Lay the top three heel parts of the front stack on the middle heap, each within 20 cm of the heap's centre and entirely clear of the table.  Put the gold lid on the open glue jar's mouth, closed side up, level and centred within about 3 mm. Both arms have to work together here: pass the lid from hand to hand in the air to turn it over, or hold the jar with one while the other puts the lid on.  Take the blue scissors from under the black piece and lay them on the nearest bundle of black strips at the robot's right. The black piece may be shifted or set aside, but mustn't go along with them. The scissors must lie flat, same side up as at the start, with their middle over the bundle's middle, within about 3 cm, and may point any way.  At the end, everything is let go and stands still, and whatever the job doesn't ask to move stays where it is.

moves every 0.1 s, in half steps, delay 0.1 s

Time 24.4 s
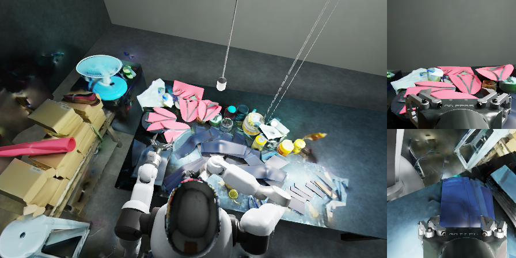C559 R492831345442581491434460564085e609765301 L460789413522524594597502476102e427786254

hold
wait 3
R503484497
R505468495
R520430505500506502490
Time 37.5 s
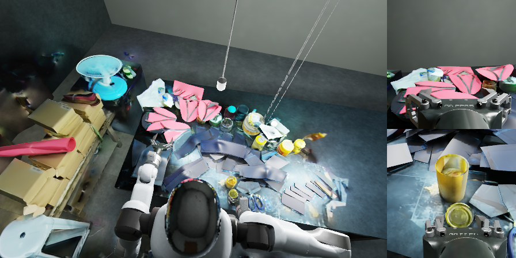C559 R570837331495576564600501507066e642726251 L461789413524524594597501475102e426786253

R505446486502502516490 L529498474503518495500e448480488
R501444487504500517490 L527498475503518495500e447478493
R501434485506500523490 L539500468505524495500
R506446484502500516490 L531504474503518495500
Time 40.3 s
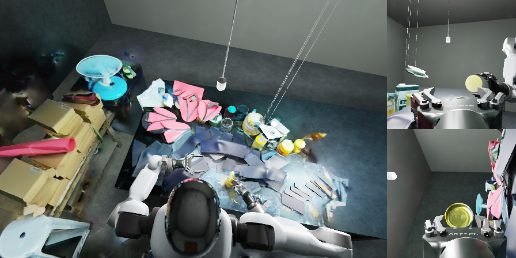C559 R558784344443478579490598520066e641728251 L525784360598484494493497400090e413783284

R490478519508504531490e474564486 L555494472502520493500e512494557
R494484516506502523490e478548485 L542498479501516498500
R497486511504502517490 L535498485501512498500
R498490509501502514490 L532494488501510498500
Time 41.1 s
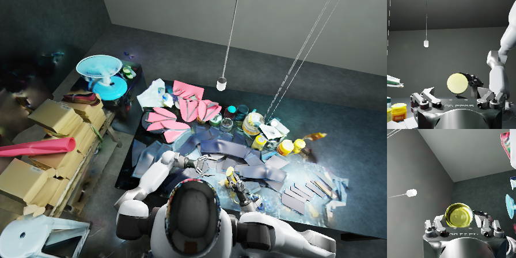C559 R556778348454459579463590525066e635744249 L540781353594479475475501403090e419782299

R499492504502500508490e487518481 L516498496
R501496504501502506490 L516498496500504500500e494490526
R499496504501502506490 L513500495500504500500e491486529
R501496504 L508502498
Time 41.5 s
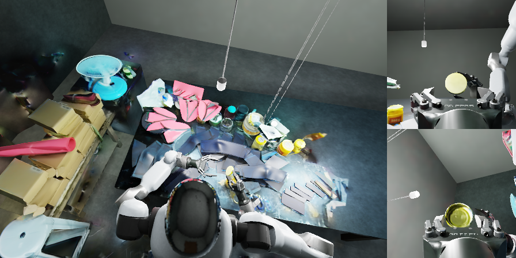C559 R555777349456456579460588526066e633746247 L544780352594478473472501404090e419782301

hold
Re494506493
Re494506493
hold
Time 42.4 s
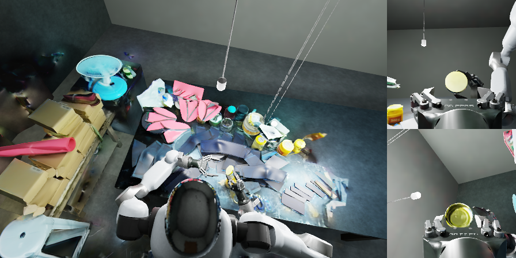C559 R556777349457455579459587527066e632747246 L547780351594478473472501404090e419781303

L528490489
L525494492e503496514
L524492490e504496516
L517494492
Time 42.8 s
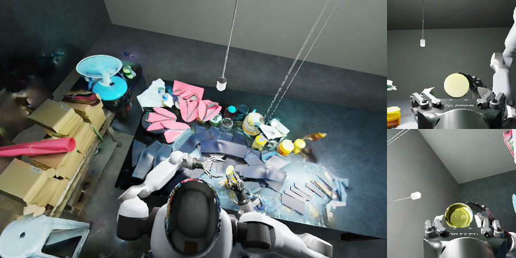C559 R556777349457455579459587527066e632747246 L553779349594478472472501404090e422782304

L513496495
L515496492
L515494492
L515494492
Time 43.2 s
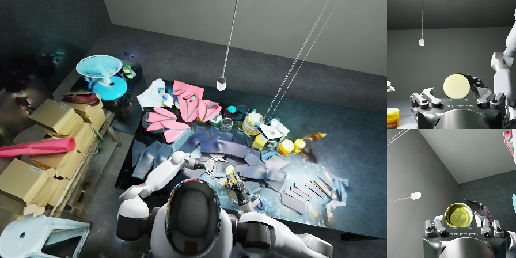C559 R556777349457455579459587527066e632747246 L555778349594478472472501404090e423782305

L511494495
L507496496
hold
L501500498500502500461
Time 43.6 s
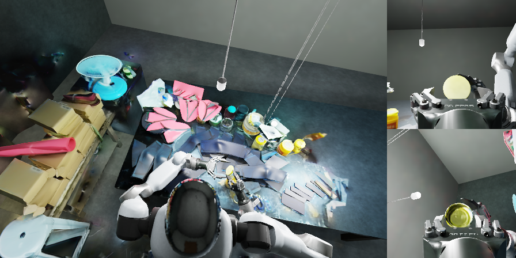C559 R556777349457455579459587527066e632747246 L557777348594478472472501404090e424782305

L500500498500502500461
L500500498500500500471
L500500500500500500487
L500500500500500500487e495496505
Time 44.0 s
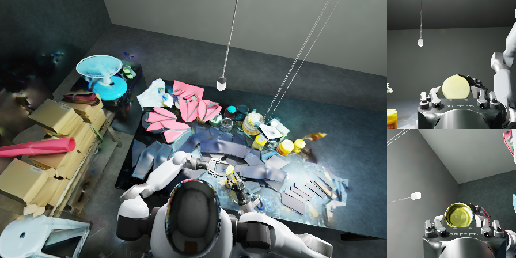C559 R556777349457455579459587527066e632747246 L557777348593478472471502404065e424782306

L500500500500500500487
hold
hold
hold
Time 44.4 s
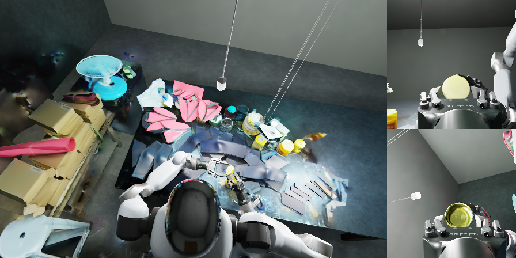C559 R556777349457455579459587527066e632747246 L557777348593478472471501404065e423781306

hold
R498500500500500500519
R498500500500500500519
R500500500500500502515
R500500500500500502505
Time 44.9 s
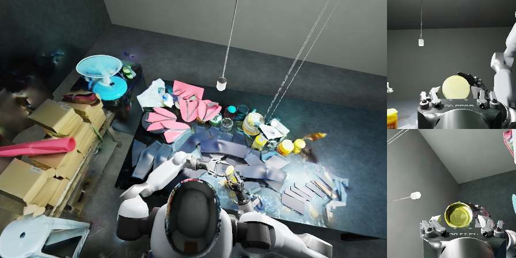C559 R555777349457455579459587527081e632748246 L557777348593478472471501404065e423781306

hold
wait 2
R515512484
R529524468
R534534461500500492500 L488504503
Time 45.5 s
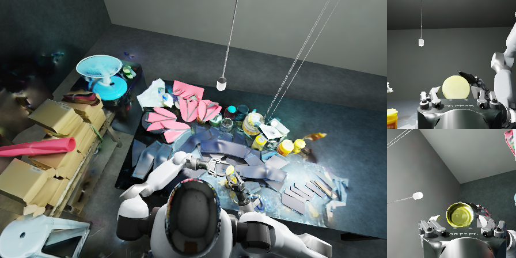C559 R557777347458454578457586528083e632747246 L557777348593478472471501404065e423781306

R532532463501498487500 L477508506
R530524472504498474500e509472479 L473512509
R527522477505496464500e513462478 L475514508499498502490
R532518480507498461500 L483516504500496510490
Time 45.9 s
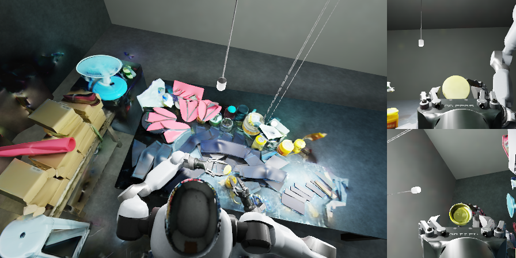C559 R563783340449459576471591530083e634742243 L553779349594479472472501404065e420780306

R532518480507498461500 L489518499502494518490
R528518479507496461500 L495512495502492518490
R528518481509496461500 L496510491502492518490
R528518481509496461500 L498512490500494518490
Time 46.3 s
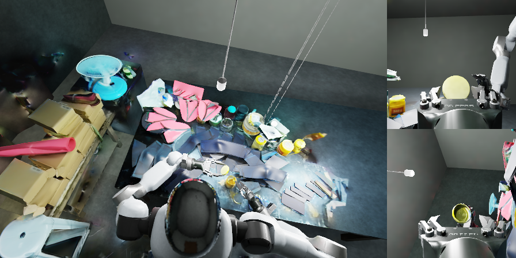C559 R567786336439468573493594534083e638733243 L551783350597490477477499403065e415779304

R528518481507496461500 L500512490502494518490
R528516479507496461500e516444504 L500514490502492518490
R528516479507496461500e514444507 L497514488500492518490
R526514479507496463500 L497514488502494518490
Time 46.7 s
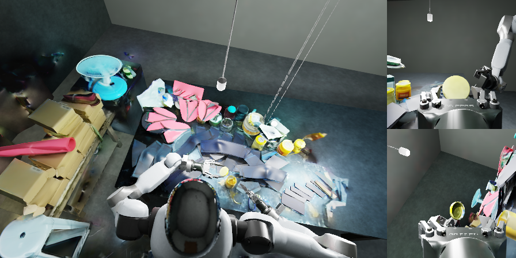C559 R573790332430483570518590540083e642723246 L550786349598504483483497402065e409777302

R526514479507496463500 L500514490502494518490
R523514478509496461500 L500514492502494518490
R523514478507494461500 L500514490502494518490
R523516476505494464500 L498514490502492518490
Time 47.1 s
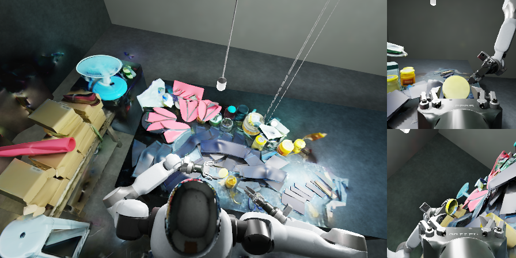C559 R578793328426498568540579546083e644711250 L550790348598517488488496401065e405775301

R523516476507496463500 L498514490500492518490
R522516474507496463500 L498514490500494518490
R520516474505494464500 L498514492502494518490
R523516476505494462500 L498514492502492518490
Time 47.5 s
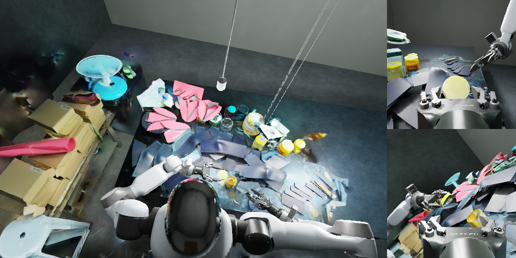C559 R584796324426514566558562552083e645699257 L549794347595531493494496400065e403773301

R523514476507496463500 L500514492502492518490
R524508482509498463500 L500512492502494518490
R527508485511498460500 L500512492502494518490
R532508486512498458500e481462431 L501510494502492518490
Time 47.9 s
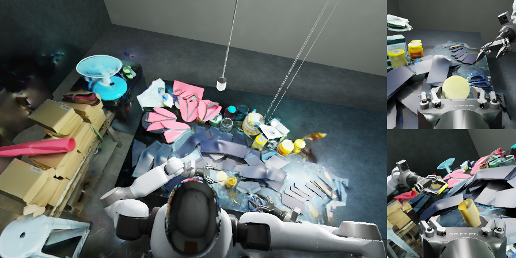C559 R588801318429531564570544556083e644690253 L548798346590544499501497400065e402773302

R532506486513498460500 L502512491502492518490e504492524
R526506487510498467500 L506520492502494516490e505492528
R520504489507498471500 L506528492501496514490
R514504490507498478500 L507528494500496510490
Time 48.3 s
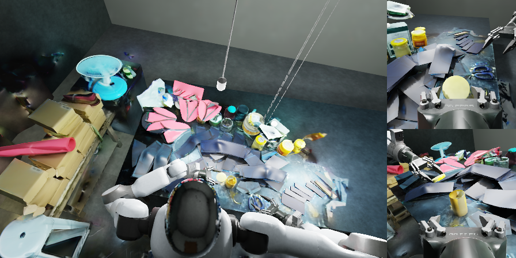C559 R594804315438545564577519561083e641684243 L549802345584554504506498400065e403772305

R510502491506500482500 L505522497502498508490
R509502494503500487500e488492470 L504520499501498506490e493478537
R505500495503500489500e488496468 L502520500499498506490e492472541
R506498499504500491500 L500520500502498508490
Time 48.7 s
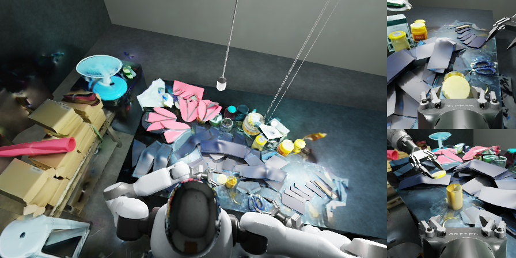C559 R596805313443550565578507562083e639681239 L550806344581558506508499400065e404770309

R505500497502500491500 L502518500501498506490
R507502496503498489500 L501518498499498506490
R505500495502500491500e488500470 L500514500e497480530
Re491504471 L499508502
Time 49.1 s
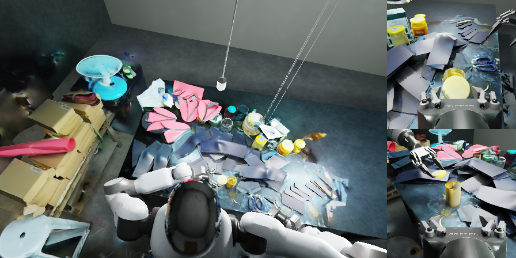C559 R598806312447553566578500563083e637680236 L551809344579561507510499400065e404767314

R499496502 L499506502
hold
hold
hold
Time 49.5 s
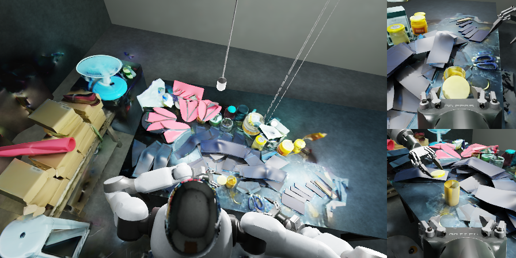C559 R598806312448553566578500562083e636680233 L550809344578562507510500400065e404766316

hold
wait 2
L519502502
L540504503
L548506505e541496541
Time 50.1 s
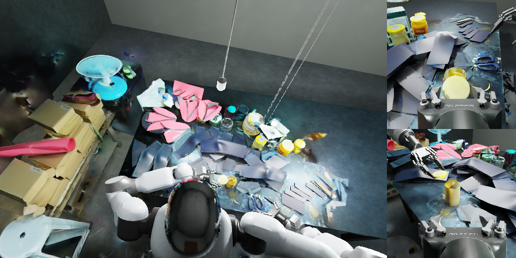C559 R598806312447553566578500562083e636680233 L553809344578562508510500400065e405766317

L547510505e540494544
L543510506
L538510503
L524508504
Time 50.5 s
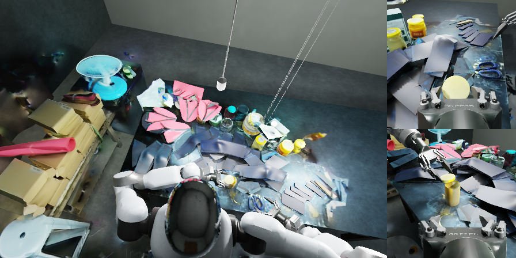C559 R598806312447553566578500562083e636680233 L563811345579561507510500400065e413766324

L511512503e508476533
L505514503e501468537
L501514504
L502514501
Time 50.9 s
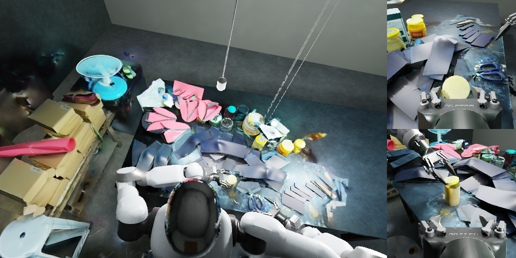C559 R598806312447553566578500562083e636680233 L566812345578562508510500400065e416764329

L506508501500500502490e509478527
L508504500e511470536
L507500502501500506490
L506504501500500508490
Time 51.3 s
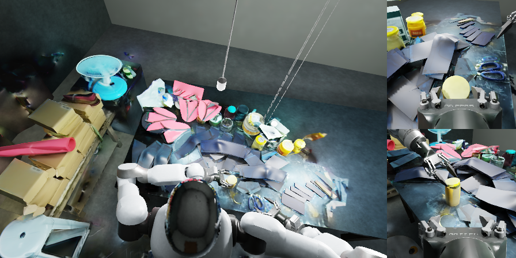C559 R598806312447553566578500562083e636680233 L567814346577563508510500401065e418760334

L506502499499500511490e523474534
L502502501499500511490e523464542
L503502503501502512490
L500508500499500513490
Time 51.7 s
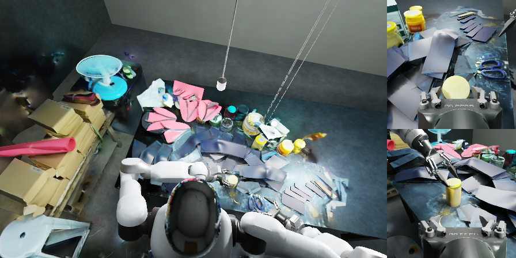C559 R598806312447553566578500562083e636680233 L568814345573568507510500401065e422755340

L502504500499500513490e530446548
L500506502499500515490e534434553
L501504504502502508490
L499508502
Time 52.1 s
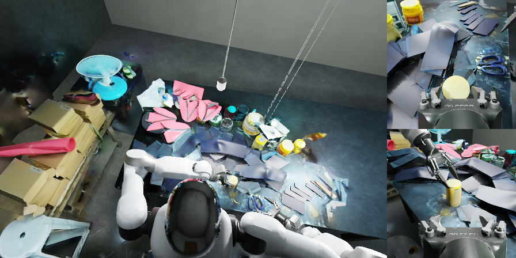C559 R598806312447553566578500562083e636680233 L568815345567574507510500401065e428747347

L496508501
L498504500e505482511
Le505482511
hold
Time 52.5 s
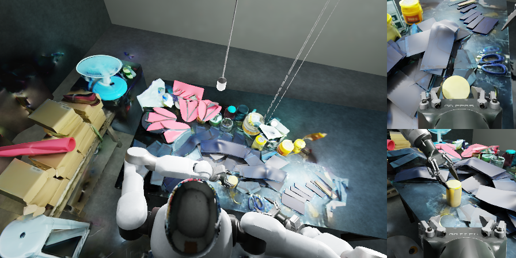C559 R598806312447553566578500562083e636680233 L568816345567574507510500400065e428745349

hold
hold
hold
R502514491498516499507 L500500500500500500518
R502530485498532499507 L500500500500500500518
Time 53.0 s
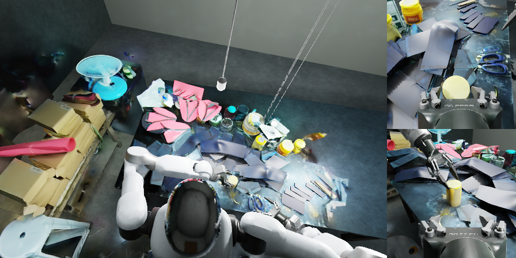C559 R598806312449554567580499561084e636681233 L568816346567574507510500400066e429743350

R494536475494538499511 L489482499500500500514e497460519
R488538478494538501508e505522495 L479464497500500500505e487442524
R489534482496534501511e504530493 L469444499
R494532485496530501507 L463442491
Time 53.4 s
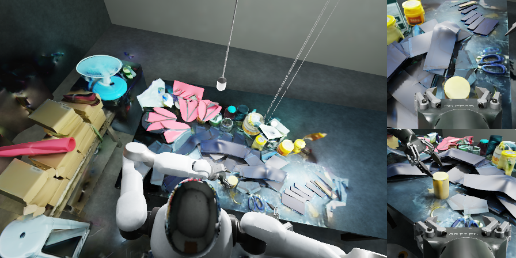C559 R600813308470557577593499537096e637683233 L565811346566575507510500401081e427736352

R497526488496524501505 L467446492e472442511
R501530489499516502500 L475452492e481436515
R506534490499510502500 L478462495
R514536488498506499500e508532508 L480470493
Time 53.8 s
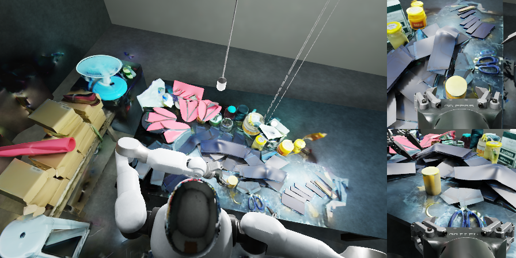C559 R600819306482558580598500522101e639689235 L559802345566574507510500401081e421726354

R515530492498506499500e504526501 L484476494e492450508
R513524495 L489478497e499440513
R510518498500504500500 L489482499
R509516496 L490488494
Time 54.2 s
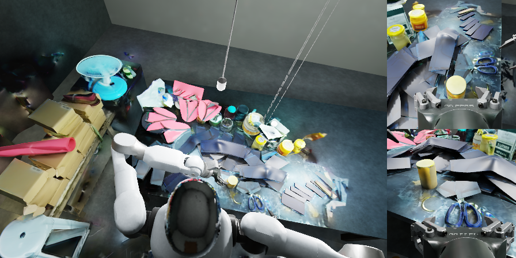C559 R602824305485559580598500519101e641694237 L556797345567574507510500401081e419717355

R507516496500504500500e501516496 L491488496e502454508
R507516496e500516490 L491488496e506442509
R510516498500504500500 L491486498
R510512498 L493492496
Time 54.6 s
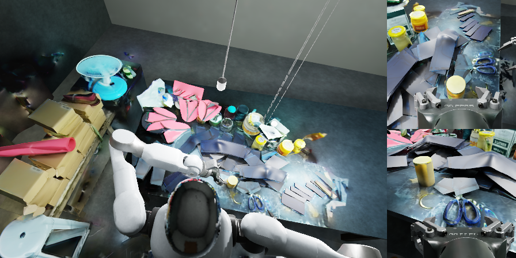C559 R603827304487559580599500516101e641696237 L555795345567574507510500401081e419710356

R504506499 L497496497e507472504
Re497500486 L499498496e509476504
Re494500485 L499498496
R504500501 L499500494
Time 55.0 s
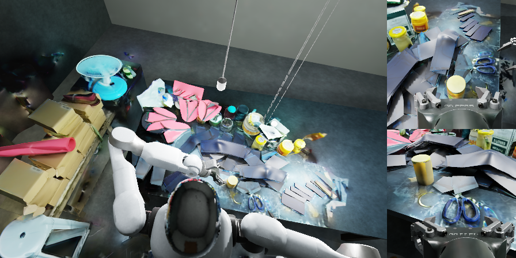C559 R604828304487559580599500516101e641697238 L554794345567574507510501401081e420706357

L499500494
hold
hold
hold
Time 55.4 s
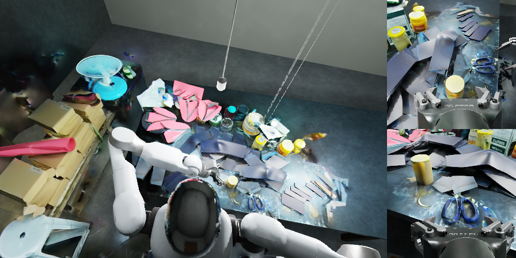C559 R604828304488559580599500515101e641697237 L554794344567574507510500400081e420706357

hold
hold
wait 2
R498514519
R497528538
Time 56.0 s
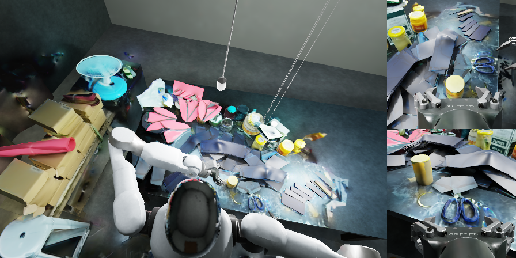C559 R604828304488559580599500515101e641698238 L554794344566574507510500400081e420706357

R494520532
R492518527e509522535
R496522526500498500500e510524551
R497516528
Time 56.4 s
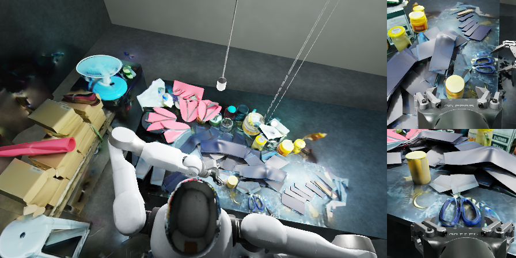C559 R604833310488559580599500515101e644703246 L554794344567574507510500400081e420706357

R493516520
R496516516
R494514516
R496508509
